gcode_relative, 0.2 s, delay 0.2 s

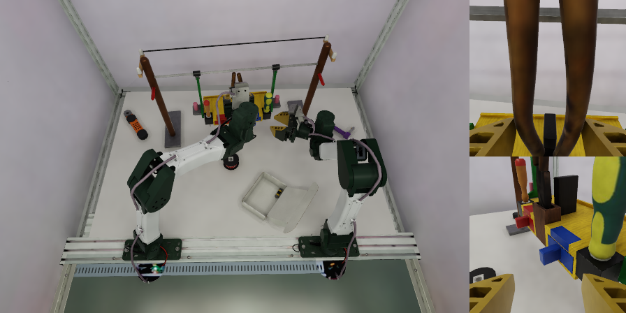R 418 -140 162, 39 92 -6, 92 -39 -2, 46. L 452 0 275, 99 9 -13, 9 -100 2, 47. Camera -172 10 950, 50 0 -87, -1 -100 -1

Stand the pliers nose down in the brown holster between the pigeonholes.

T1 G91 G1 X0.0 Y0.0 Z0.0 A0.0 B0.0 C0.0 S46.4
T2 G91 G1 X-0.3 Y-0.8 Z0.4 A0.0 B0.0 C0.0 S3.4
